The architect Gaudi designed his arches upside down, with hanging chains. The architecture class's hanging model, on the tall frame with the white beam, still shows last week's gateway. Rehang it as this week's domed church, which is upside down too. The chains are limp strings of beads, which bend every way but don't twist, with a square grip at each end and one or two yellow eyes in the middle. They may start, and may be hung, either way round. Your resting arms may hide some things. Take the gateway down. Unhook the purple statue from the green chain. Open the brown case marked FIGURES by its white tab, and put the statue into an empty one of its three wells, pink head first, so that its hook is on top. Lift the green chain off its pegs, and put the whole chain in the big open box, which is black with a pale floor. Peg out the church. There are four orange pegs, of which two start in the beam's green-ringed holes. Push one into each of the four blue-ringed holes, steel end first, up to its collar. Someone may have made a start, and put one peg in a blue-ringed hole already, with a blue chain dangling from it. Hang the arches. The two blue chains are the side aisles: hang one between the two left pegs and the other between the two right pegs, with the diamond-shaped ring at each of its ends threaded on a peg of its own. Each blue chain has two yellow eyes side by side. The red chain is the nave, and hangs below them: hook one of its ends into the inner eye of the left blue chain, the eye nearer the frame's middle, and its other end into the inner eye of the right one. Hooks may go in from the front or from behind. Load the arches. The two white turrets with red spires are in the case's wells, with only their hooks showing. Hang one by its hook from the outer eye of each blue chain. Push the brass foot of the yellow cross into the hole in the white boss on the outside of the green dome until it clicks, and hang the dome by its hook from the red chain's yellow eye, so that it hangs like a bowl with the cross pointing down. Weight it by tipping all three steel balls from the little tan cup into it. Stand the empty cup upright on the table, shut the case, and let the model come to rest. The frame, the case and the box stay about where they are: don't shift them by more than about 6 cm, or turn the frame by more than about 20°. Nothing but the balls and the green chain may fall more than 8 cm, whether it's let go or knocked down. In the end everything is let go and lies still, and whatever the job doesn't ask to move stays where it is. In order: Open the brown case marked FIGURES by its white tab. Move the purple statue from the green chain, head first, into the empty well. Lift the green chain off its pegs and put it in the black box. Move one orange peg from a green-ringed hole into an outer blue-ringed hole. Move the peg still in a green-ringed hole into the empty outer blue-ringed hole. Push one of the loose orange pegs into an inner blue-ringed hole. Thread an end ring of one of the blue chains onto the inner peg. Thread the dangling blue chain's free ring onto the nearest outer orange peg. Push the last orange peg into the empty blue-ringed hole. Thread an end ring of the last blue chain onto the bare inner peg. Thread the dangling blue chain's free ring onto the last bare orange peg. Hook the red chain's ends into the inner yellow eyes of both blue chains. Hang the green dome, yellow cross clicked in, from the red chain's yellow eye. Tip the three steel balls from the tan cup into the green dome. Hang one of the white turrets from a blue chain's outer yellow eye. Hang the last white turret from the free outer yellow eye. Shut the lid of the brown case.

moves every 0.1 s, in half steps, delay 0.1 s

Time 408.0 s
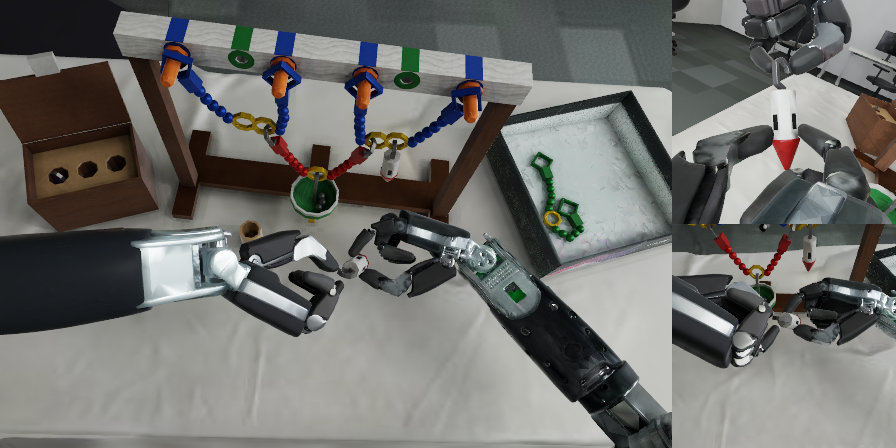C566 R518650305408512463461469587018e594643251 L511640298578549539520541411015e419597271

Re505488507 L480486491
L466480492
L457476491
R489494507506512506500 L465484501496486486506
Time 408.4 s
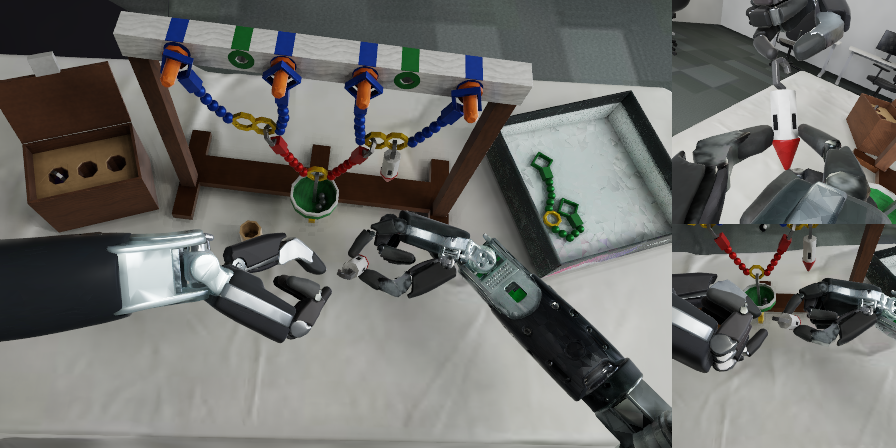C566 R518650305408512463461469587018e595642251 L506637296578549539519541411017e415595268

R479492516509524512500 L477492508493474473506
R474494513510528515500 L480502511492470470506
R474494513512528516500 L480502514492470470505
R474494513512528516500 L479504516491472472506
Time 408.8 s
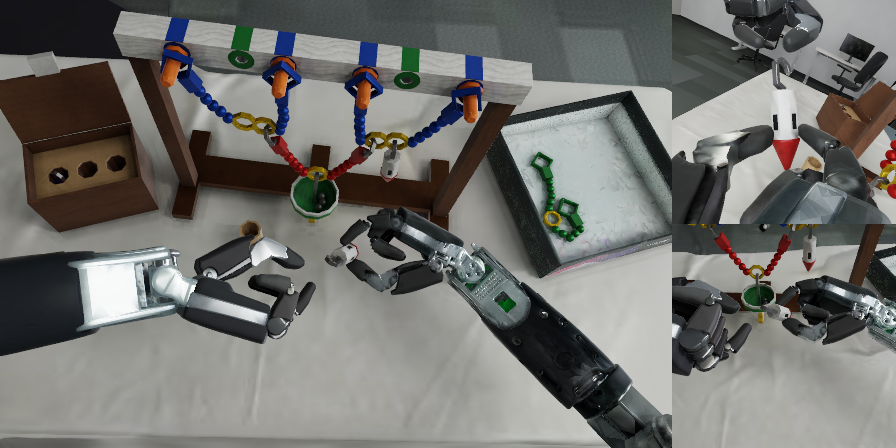C566 R514648308401505484484459590018e593646250 L501636298578535552544529415021e408598264

R473492514510528515500 L480504518491472472506
R473492514510528515500 L480504518491470472507
R473492514512530516500 L481504517491470472506
R473494514510530515500 L481504517492470470506
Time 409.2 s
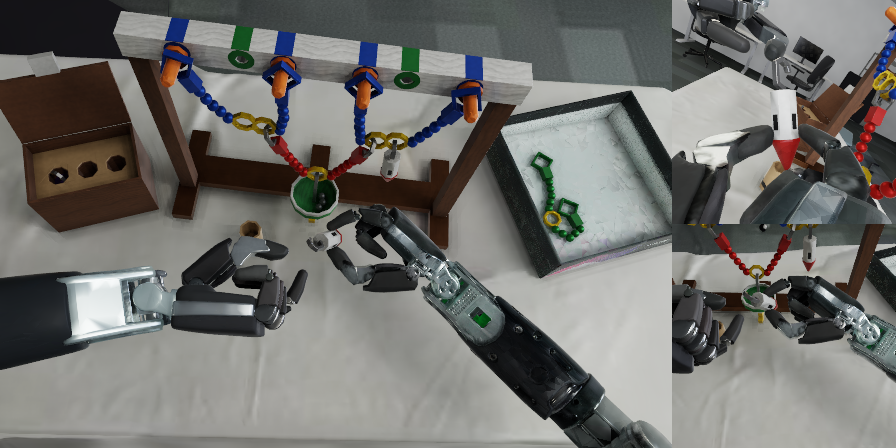C566 R509647312400496504506452587018e589651249 L498636301573524565563514424025e405603262

R473494514510528515500 L479506516492470470505
R473492514510528515500 L479506516489472471507
R473494514510530515500 L481506517489472471506
R473494514512530516500 L484506516491472472507
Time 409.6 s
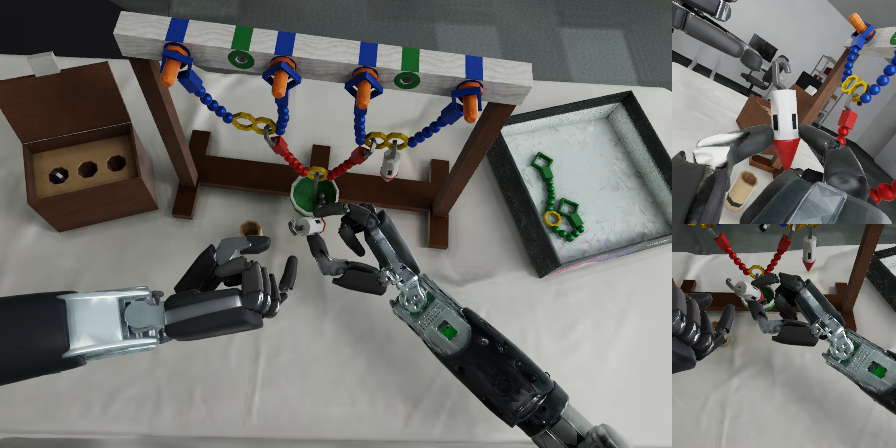C566 R504645315405484526531447579018e582656248 L494637304561513578579493439028e403609260

R472494516510528515500 L484506516491472472506
R476494514509524512500 L486504513492476474506
R480494511507520511500 L490504510493480480505
R485496510505514507500 L492502509496486486500
